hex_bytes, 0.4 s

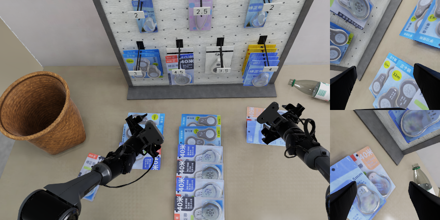R 303 815 401, 4 70 72, 67 -55 50, 83. L -137 801 379, 31 57 76, 49 59 -64, 89. Camera 927, -9 87 48, 99 11 0

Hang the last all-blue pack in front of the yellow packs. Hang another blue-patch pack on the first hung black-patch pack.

6C27E776EAD46A73792C25A88FD56B5C464EBE01B3
